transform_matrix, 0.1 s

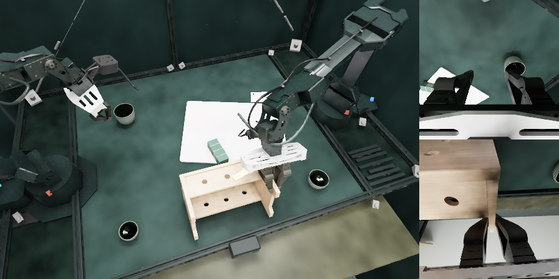R -241 -89 124, -43 4 -90, -4 -100 -3, 10. L 89 280 173, 12 -24 -96, 90 44 0, 55. Camera -461 150 705, 56 -19 -81, -31 -95 1
right matrix: 0.901 -0.036 -0.432 -0.241 -0.020 -0.999 0.042 -0.089 -0.433 -0.029 -0.901 0.124; gripper: 0.010
left matrix: -0.421 0.899 0.117 0.089 0.866 0.437 -0.244 0.280 -0.270 -0.001 -0.963 0.173; gripper: 0.055

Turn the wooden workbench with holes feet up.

right matrix: 0.902 -0.042 -0.430 -0.239 -0.033 -0.999 0.027 -0.088 -0.431 -0.010 -0.902 0.114; gripper: 0.000
left matrix: -0.423 0.898 0.117 0.089 0.865 0.439 -0.243 0.280 -0.269 -0.002 -0.963 0.173
